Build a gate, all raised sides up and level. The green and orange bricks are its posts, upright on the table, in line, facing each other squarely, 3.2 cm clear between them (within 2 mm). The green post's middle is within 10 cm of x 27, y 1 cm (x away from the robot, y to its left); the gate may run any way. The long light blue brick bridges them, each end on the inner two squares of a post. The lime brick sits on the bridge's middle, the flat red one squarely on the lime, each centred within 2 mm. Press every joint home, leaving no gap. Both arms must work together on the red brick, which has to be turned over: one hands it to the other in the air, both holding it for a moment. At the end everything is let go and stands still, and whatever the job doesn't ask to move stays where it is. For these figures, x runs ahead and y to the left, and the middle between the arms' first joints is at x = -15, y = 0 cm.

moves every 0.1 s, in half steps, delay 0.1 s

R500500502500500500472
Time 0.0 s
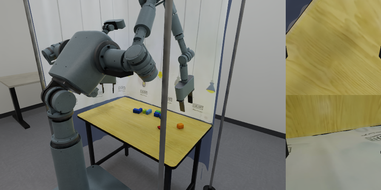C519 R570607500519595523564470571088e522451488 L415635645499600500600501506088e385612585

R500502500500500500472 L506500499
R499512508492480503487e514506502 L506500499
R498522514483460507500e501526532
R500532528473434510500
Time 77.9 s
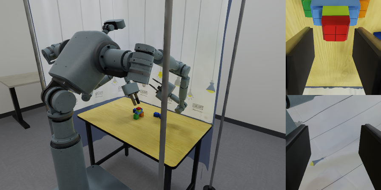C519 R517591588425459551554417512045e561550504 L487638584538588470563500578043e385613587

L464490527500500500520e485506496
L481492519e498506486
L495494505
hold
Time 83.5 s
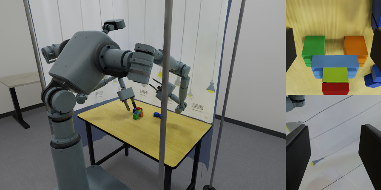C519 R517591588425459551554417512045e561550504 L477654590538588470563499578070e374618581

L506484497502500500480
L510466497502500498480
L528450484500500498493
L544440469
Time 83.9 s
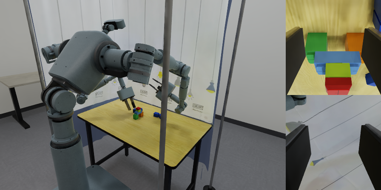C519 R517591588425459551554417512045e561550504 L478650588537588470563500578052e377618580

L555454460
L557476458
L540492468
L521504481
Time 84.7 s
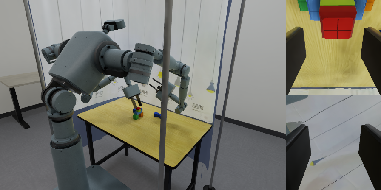C519 R517591588425459551554417512045e561550504 L491643579539587470563499577052e387615579

hold
hold
L502508500
L504514499
L504518497
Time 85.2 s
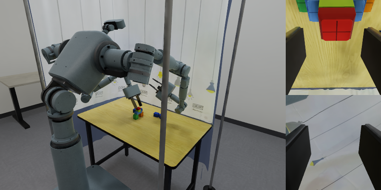C519 R517591588425459551554417512045e561550504 L491644579539587470563499578052e386615580

L503518495
L501512496500500502486e496498515
L502504500500500502486e497496519
L501500504500500500481
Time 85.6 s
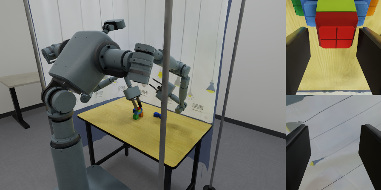C519 R517591588425459551554417512045e561550504 L492647578538588470563499577042e386615580

L502498502500500500485
L500498500500500500494
L500498500500500500495
L500500500500500500495
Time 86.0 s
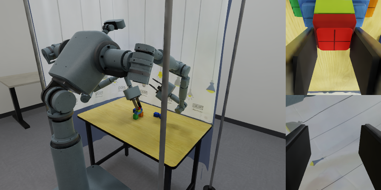C519 R517591588425459551554417512045e561550504 L492647579538588470563499577030e386615581

L502500502500500500505
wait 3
L496506499
L494510499
L496510501
L499506504
hold
hold
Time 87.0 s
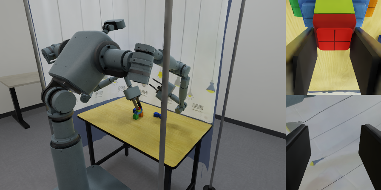C519 R517591588425459551554417512045e561550504 L492647579539587470563498578030e385615582

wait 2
L500504500
L498506500
L498504500
hold
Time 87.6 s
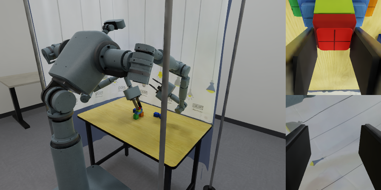C519 R517591588425459551554417512045e561550504 L492647579539587470563498578030e385615582

hold
hold
L498504500
L498506500
L498504500
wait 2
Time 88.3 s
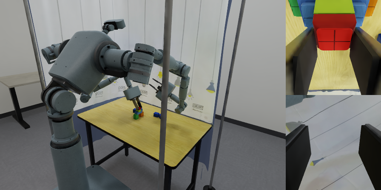C519 R517591588425459551554417512045e561550504 L493647579540587470563498578030e385615581

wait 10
L502492500
L508480499
L506482497
L503486495
L502490498
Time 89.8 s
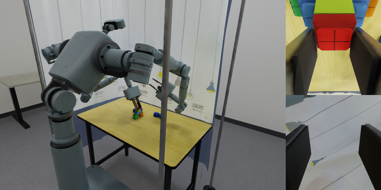C519 R517591588425459551554417512045e561550504 L491647579537588470563500577030e386615582

L502490500
L502494500
hold
Le493500507
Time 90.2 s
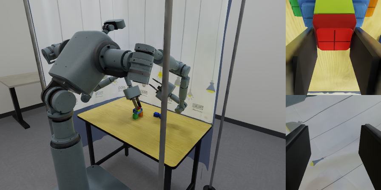C519 R517591588425459551554417512045e561550504 L491646579537588470563500578030e386614582

Le493500507
hold
hold
hold
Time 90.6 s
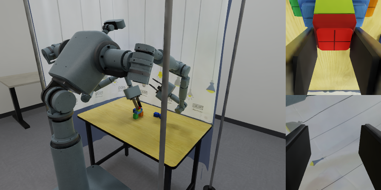C519 R517591588425459551554417512045e561550504 L492646578537588470563500577030e386614582

L496510503
L494518503
L496514501
L498508500
L500504500
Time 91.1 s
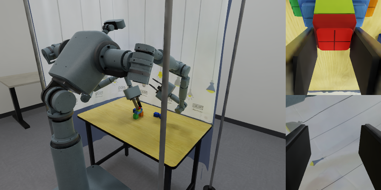C519 R517591588425459551554417512045e561550504 L492646579538587470563499578030e386614583

L500504500
hold
hold
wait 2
L502494500500500500516
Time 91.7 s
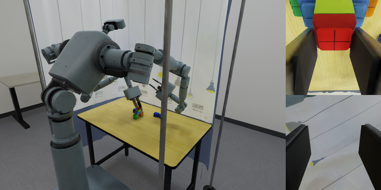C519 R517591588425459551554417512045e561550504 L492647579539587470563499578030e385614582

L504488499500500498516
L504492499500500498506
hold
hold
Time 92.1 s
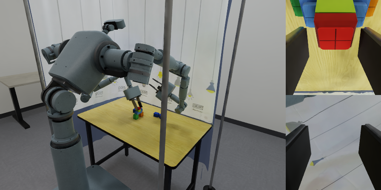C519 R517591588425459551554417512045e561550504 L492647579538587470563499578046e385614583

hold
L493492507
L486484512
L471466524500498502524
L456454535500498502524
L453466539500500500509
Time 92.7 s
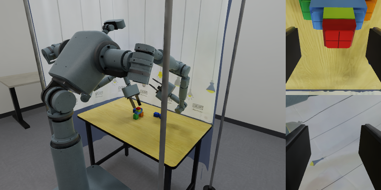C519 R517591588425459551554417512045e561550504 L487642582537588470563500578066e384614584

L451484537
L464490529e482506499
L481492519e494506489
L493494507
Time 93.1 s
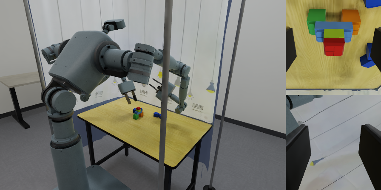C519 R517591588425459551554417512045e561550504 L479638590537588471563499578071e380614588

hold
hold
hold
hold
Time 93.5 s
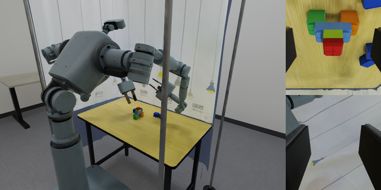C519 R517591588425459551554417512045e561550504 L478637591538588471563499578071e380614587

hold
hold
hold
hold
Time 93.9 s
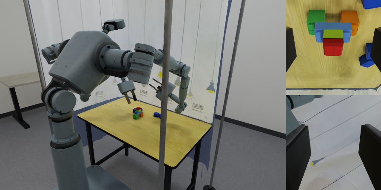C519 R517591588425459551554417512045e561550504 L478637591538588471563499578071e380614587

hold
hold
hold
hold
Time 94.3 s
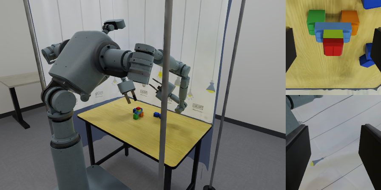C519 R517591588425459551554417512045e561550504 L478637591538588471563499578071e380614587

hold
hold
hold
hold
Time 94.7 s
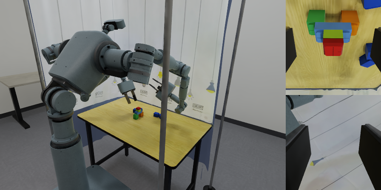C519 R517591588425459551554417512045e561550504 L478637591538588471563499578071e380614587

done
